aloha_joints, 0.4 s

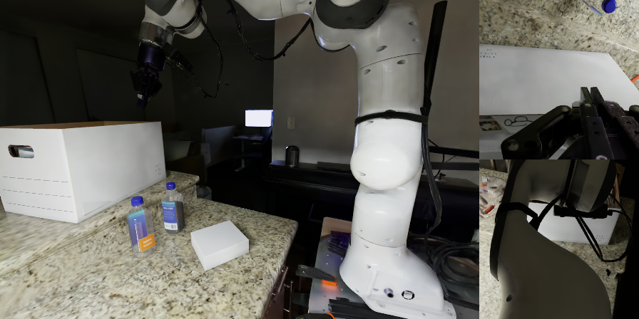R joints -19 8 27 -85 7 108 -11, 660 102 439, 25 20 -95, -31 94 11, 5. Camera 109 525 407, 44 -87 -24, -89 -45 -2
[-0.340, 0.135, 0.466, -1.490, 0.126, 1.889, -0.200, 0.06]

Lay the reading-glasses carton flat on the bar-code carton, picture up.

[-0.223, 0.413, 0.471, -1.181, -0.054, 1.904, -0.143, 0.00]
